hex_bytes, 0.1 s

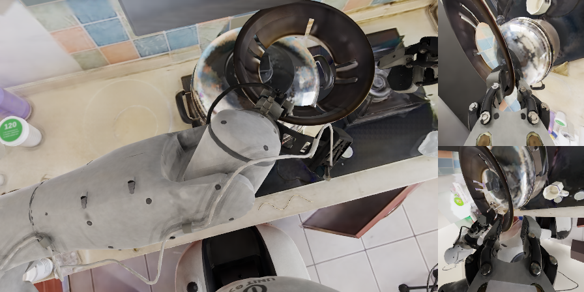R 294 441 241, -64 75 17, 72 67 -18, 41. L 97 473 182, 36 76 54, -39 65 -65, 11. Camera 863, 0 97 23, 100 0 0

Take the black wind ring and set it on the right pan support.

8067FF8307FD7F780DAA2800800800800800800FFF
